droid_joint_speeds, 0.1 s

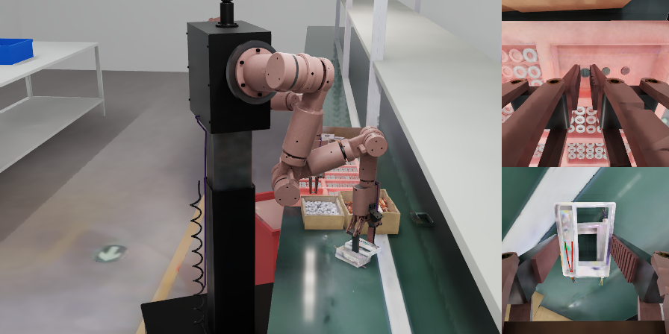R joints -99 110 116 -127 -6 112 51, 306 -341 51, 0 -1 -100, -93 -38 0, 57. L joints -109 -112 145 -83 -7 102 35, 340 109 48, 0 -1 -100, -94 33 0, 11. Torso joints 181. Base. Camera -451 -1706 849, 28 90 -34, 96 -29 0

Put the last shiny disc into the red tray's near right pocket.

[-0.07, 0.02, -0.12, -0.05, -0.01, -0.02, 0.00, 0.45, 0.02, 0.02, 0.00, 0.03, 0.01, -0.06, 0.01, 0.89, 0.000, 0.000, 0.000, 0.00]
